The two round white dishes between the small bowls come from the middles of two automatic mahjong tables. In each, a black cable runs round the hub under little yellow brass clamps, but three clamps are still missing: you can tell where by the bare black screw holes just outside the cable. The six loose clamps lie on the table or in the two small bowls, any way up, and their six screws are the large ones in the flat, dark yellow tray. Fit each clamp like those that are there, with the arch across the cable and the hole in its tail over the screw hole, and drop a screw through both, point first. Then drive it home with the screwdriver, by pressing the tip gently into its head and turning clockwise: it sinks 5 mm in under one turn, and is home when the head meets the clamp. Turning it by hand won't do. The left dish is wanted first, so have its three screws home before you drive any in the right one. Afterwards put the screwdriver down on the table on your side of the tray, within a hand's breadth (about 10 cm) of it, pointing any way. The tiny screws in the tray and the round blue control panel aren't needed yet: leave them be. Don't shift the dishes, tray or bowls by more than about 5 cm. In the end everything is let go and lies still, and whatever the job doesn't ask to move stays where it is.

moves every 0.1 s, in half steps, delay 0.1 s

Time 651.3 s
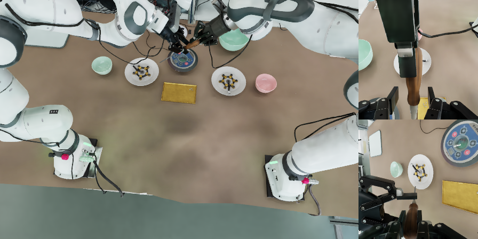C567 R517676418429571505570571495022e620594317 L512683418570571495490503401049e383596349

L496496499
L496498499
L494500498
L494500498
L494500498
L494500498
L494500498
L494500498502500501460
L494500498502500501460
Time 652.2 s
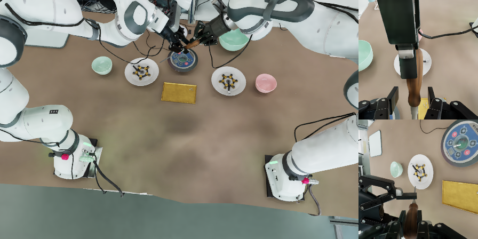C567 R517676418429571505570571495022e620594317 L512683418570571495490503401049e383596349

L494500498502500501460
L494502498500500500468
L494502498500500500476
L496502499500500500476
L496502499500500500476
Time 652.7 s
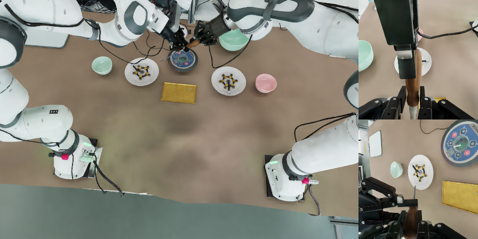C567 R517676418429571506570571495022e620594316 L512683418570571495490504401024e383596348

L496502499
L496502500
hold
hold
hold
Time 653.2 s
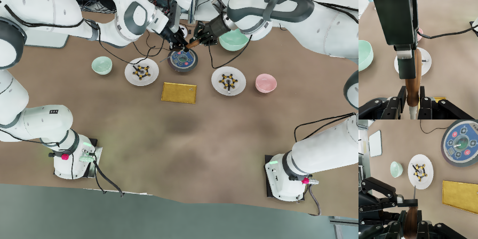C567 R516676418429571505571571495022e620594316 L512683417570571495490504401024e383596347

hold
hold
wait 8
R501500503500500500527
R501500503500500500527
R501500503500500500527
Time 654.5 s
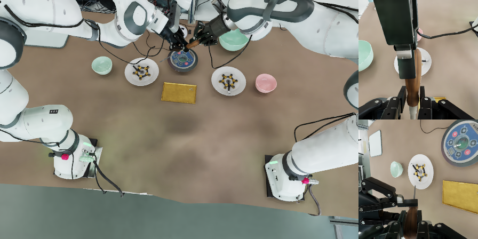C567 R516676418429571505570571495026e620594316 L511683418570571495490504401024e383596347

R500500500500500500519
R495500496500498500506 L514492490
R493500495 L521488484
R491500495 L520488486
R491500495 L517488489
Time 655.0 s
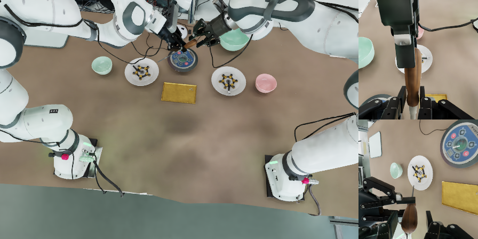C567 R517676419429571506570571494049e621594317 L510684418569572496490504401024e383596348

R493500495 L512490496
R495500496 L506494502
L500498504
L499500504
R522480500
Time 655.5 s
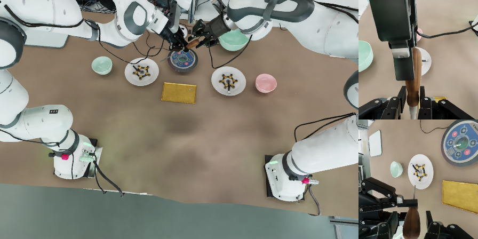C567 R516676418429571505570571495049e621594316 L512683417570571495489504401024e383596347

R543458499
R563438498
R578426498
R577430495
R570460495488512498505 L502520484500500517490
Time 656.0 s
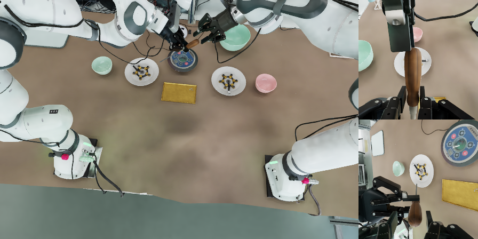C567 R523667418429570504570571495049e622593312 L512683417570571495490504401024e383596347

R562494496476524495505 L504538463501500532490
R559528497470528495511 L510558446500498539490
R561548498471528493506 L515568439502498535490
R563554496471526493505 L512572440502500529490
R569558499472528494506 L506582445503500527490
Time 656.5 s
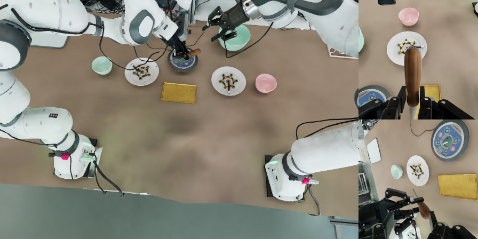C567 R532665418429570503568570477060e624592308 L512691410555583496491502400024e387596347

R573562500472528494505 L505592448501502524490
R573564500472528494505 L509594450500502522490
R575568499472526494506 L513598449499502519490
R575572499474526494505 L517602449499502519490
R575574499474524494505 L519602450500502517490
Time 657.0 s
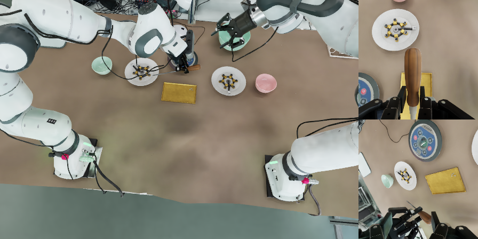C567 R544675419431573503564562455068e625592309 L512704401540592498492501400024e391598348

R573578500474524496500 L521602450500502517490
R572580502475524497500 L522602448500502517490
R567580504475524497500 L523600451501502515490
R564582505475524497500 L525600452501504515490
R564584507475524497500 L526600454501504515490
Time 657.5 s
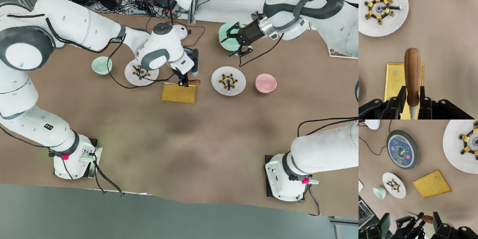C567 R557687419433575501558553438070e627592311 L512721392527596499493501400024e398602352

R561584508477524498500 L526600454500504517490
R562586511477524498500 L525604456499504519490
R562588511480524497500 L523608455498504521490
R561588513480524497500 L523606457498504521490
R561590513480526497500 L522608459500502523490
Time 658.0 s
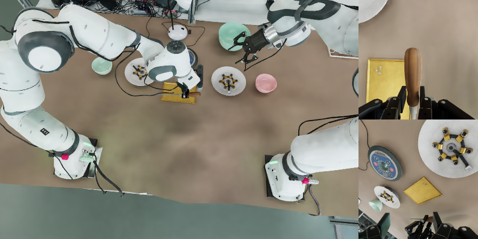C567 R568701420434575499550543425070e629593317 L513736385515599500494501400024e408608355

R560592512479526494500 L521612463499502525490
R558590511481526495500 L520610465501504526490
R558592511479526494500 L519584473499504519490
R560596510479528494500 L517558483500504511490
R558594509479528494500 L514536490500504504490
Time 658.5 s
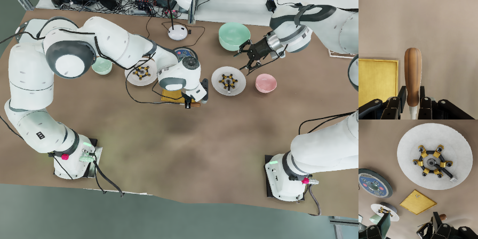C567 R578714421435576498539531414070e631596324 L515751379501600500495500400024e418617357

R558598509477528493500 L508522497
R553594507477528493500 L504516495
R547588507479526494500 L502518490501506503490
R537570510483520494500 L502518488
R530560511487518495500 L504516489
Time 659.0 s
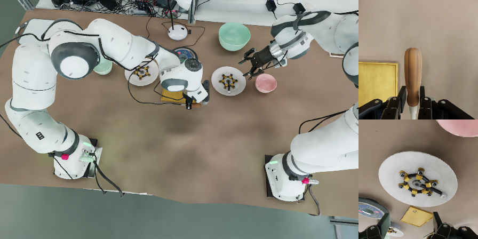C567 R587729421436577497526518405070e633599332 L516753379500600501494501400024e420619357

R523552513487518495500 L505512493
R520546514489516496500 L504506500
R518544513491516495500
R518540515491514495500 L501496503
R516538515493512495500 L499496502
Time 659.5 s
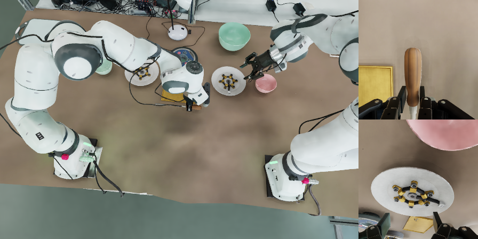C567 R591736421437578496519510402070e634602336 L516755378499600500493500400024e422620358

R514536514493512497500 L497496501
R515536512493512495500 L496498500
R515536512493510495500 L496498500
R512530513495508496500 L496498500
R510526512497506497500 L496498500
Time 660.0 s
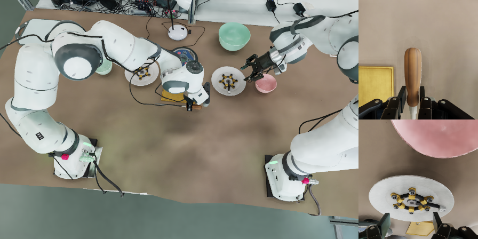C567 R592739421437578496514506401070e634603338 L517755378500600500493500400024e422620358

R508522512499506497500 L496498500
R508520512 L496498500
R506518511 L496498499
R506518511 L496498499
R505516508 L496498499
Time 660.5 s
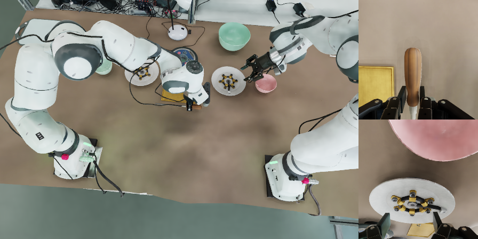C567 R593740422438578496513505401070e635604339 L517755378500600500493500400024e422620358

R502512505 L496498499
R500506504 L496498499
L496498499
R499496502 L496498499
R498496499 L496498499
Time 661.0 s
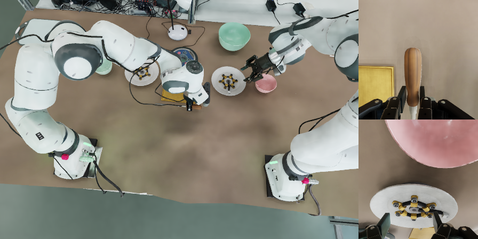C567 R593742423438579497512505401070e635605341 L516755378500600500493500400024e422620358

R498496499 L498496499
R499496497 L498496499
R499498497 L498496499
R499498497 L498496499
R499498497
R499498497
R499498497
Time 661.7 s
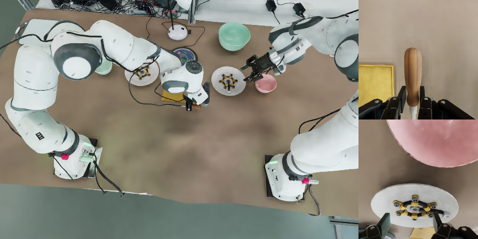C567 R593742423438579497511505401070e635605341 L516755378499600501493500400024e421620357

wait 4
L503508499
L503514499
L503520499
L504524500
L506522500
L509526504
L511532504
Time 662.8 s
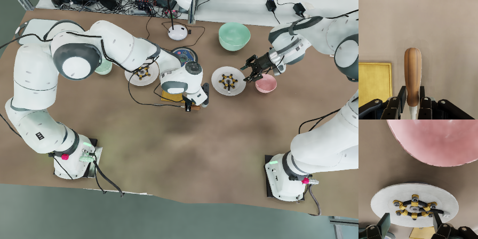C567 R593742423438578497511505401070e635605341 L515756378498600500492500400024e421620357

L513530505
L513536505
L515538506
L515534506
L516530504
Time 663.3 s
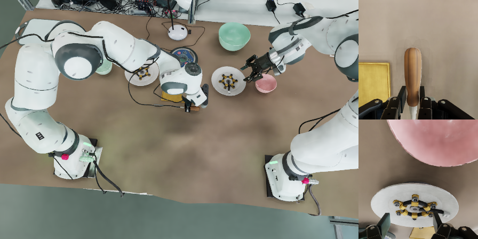C567 R593742423438578497511505401070e635605341 L514758378498600500492500400024e422620358

L518524505
L518520505
L517520506
L517520506
L516518504
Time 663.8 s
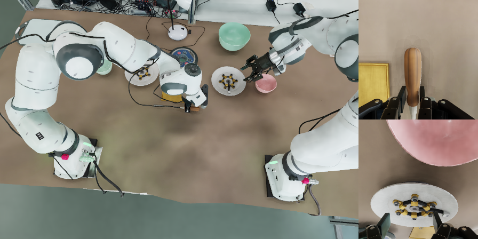C567 R593742423438579497511505401070e635605341 L514759378499600500492500400024e422621358

L514514503
L512508502
L510502502
L506498502
hold
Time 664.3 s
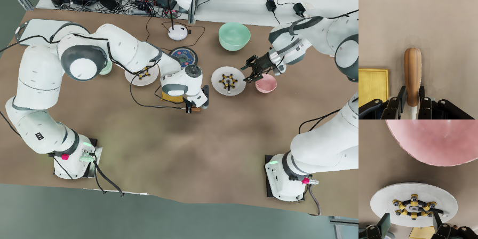C567 R593742422438579497511505401070e635605341 L516762378500600500493500400024e424623359

L496498500
L496498500
L494498500
L496498499
L496498499
L496498499
L496498499
L496498499
R509472499 L496498499499500502516
R520442499 L496498499499500502516
R525426497 L496498499499500502516
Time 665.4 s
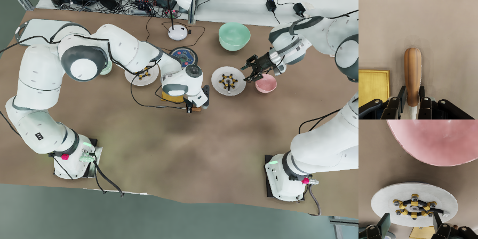C567 R593741423438579498511506401070e635604340 L516761378500600500493500400027e424624359

R530410490 L498486499500500500510
R534404483494498498500 L498474499
R536414479493496497500 L498466499
R538406478493496497500 L496426499498500499509
R543398478493496497500 L495388496497500501509
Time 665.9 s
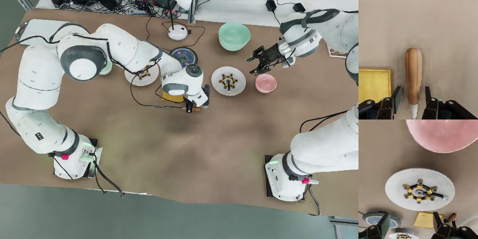C567 R598725424437578500511509401070e635599330 L517760379500600501493501400040e423622358

R547388477491498495500 L475364499497500501513
R550378481491498495500 L454356502496500499505
R540410485493498495500 L430378503496502499505
R527446491493498495500 L409406504494504500500
R517482494491498495500 L399430502494504500500
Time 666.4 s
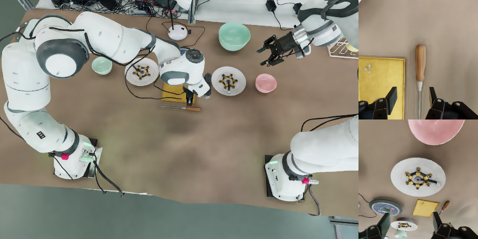C567 R604705423437578501511509401070e635594319 L514738381500600502495502400053e414612354

R511504494491498496500 L397440499494504500500
R509510493489496496500 L400442498496504500500
R509510493491496496500 L405440498496504499500
R509508499493498497500 L405436498496504499500
R506506507 L404434500496506499500
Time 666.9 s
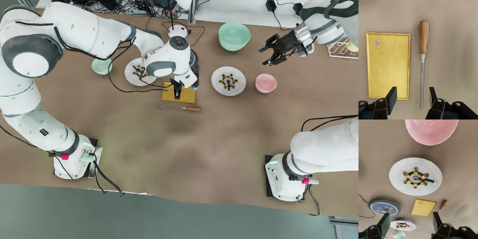C567 R605704421438579499511507401070e635593317 L499727384499600501495501400053e402601347

R503504510 L408436501
R498502510 L428452498
R497500507 L438458495
R496498505 L447466493
L453472493
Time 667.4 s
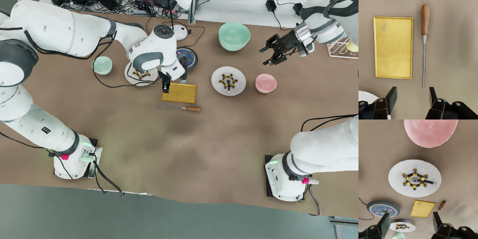C567 R606704422438579497512505401070e636594318 L486717386499600501494501400053e393595337

L457474494
L462478494
R501498496 L468480494
R501498496 L470482495
L472482496
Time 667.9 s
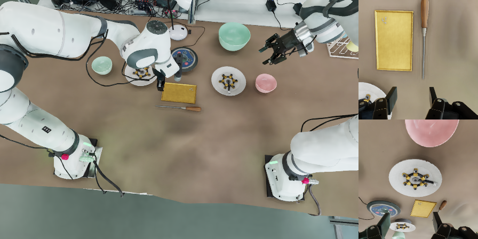C567 R605704422438579497512505401070e636594319 L481714386498600501494501400053e389593332

L472482496
L474482496
L478486496
L481490495
L485492494
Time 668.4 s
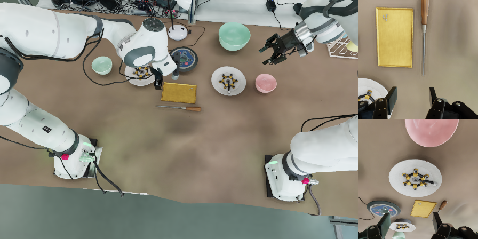C567 R606704422438579497512505401070e636594319 L479712387498600501494501400053e388592329

L487494495
L487494495
L487494495
L488494498
L492496499
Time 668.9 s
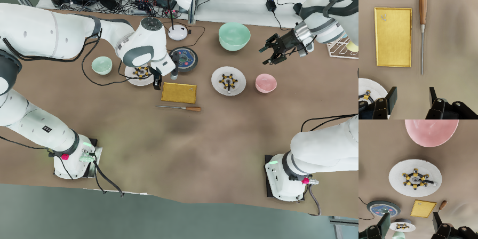C567 R606704422438579497512505401070e636594319 L478711386499600500493500400053e387592328

L496498499
hold
hold
R501502496 L504502500
R501502496 L504502500
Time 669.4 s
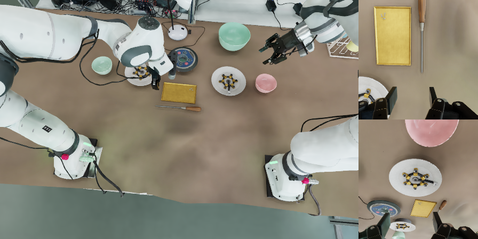C567 R606704422438579497512506401070e635594318 L476711386499600500492500400053e386592327

L504502500
L504502500
L504502500
L504502500
L504502500
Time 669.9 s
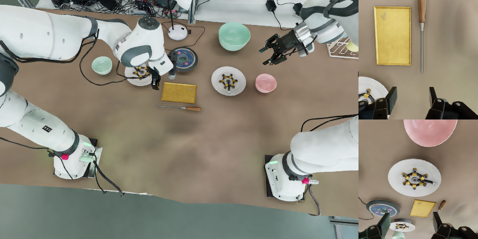C567 R605704421438579497512505401070e635594318 L476711386499600500492500400053e386592327

L504502500
L504502500
L504502500
L504502500
L504502500
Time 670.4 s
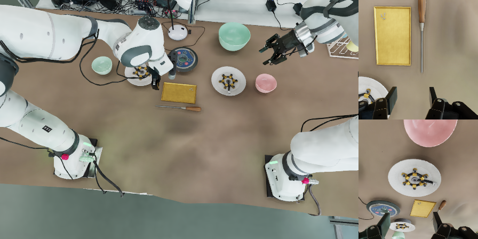C567 R606704421438579497512505401070e635594318 L476711386499600500492500400053e386592327

L504502500
L504502501
L504502501
L504502501
L504502501
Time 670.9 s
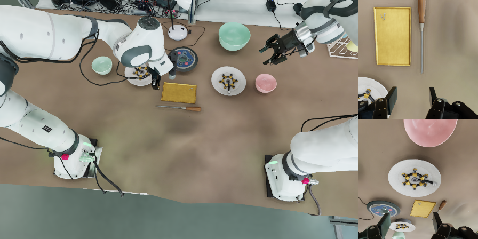C567 R606704421438579497512505401070e635594318 L476711386500600500492500400053e386592327

done
